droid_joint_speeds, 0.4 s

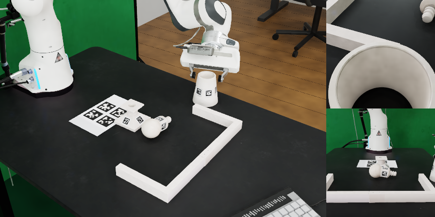R joints 34 41 9 -108 -60 102 16, 484 254 89, 29 -80 -53, -94 -34 0, 79. Camera 1065 -803 740, -49 68 -55, 81 58 0

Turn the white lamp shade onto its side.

[-0.02, 0.01, -0.01, 0.00, -0.01, 0.02, 0.00, 0.52]
